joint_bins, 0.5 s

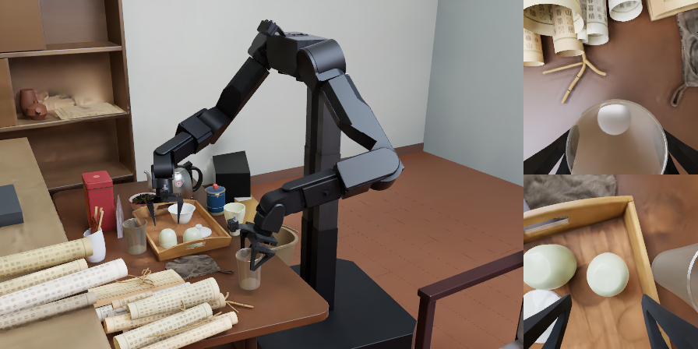R joints -40 4 50 -49 -19 46 48, 575 32 81, 6 40 -92, 99 -17 -1, 71. L joints -15 -43 -7 96 44 9 -50, 417 399 98, 41 -3 -91, 1 -100 3, 73. Torso joints 60. Base. Camera 852 1664 838, -33 -88 -34, -94 35 0

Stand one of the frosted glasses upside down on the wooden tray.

145 155 115 90 123 138 80 184 133 127 140 143 178 118 106 149 128 128 128 128
